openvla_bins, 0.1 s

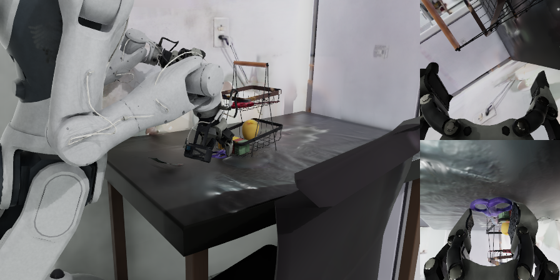R 28 31 1076, 22 74 64, -85 -18 50, 54. L -39 -242 1372, 92 33 21, -39 72 57, 120. Camera 394, 0 -97 -26

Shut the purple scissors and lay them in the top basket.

128 126 129 129 128 127 79 128 128 128 128 128 128 255
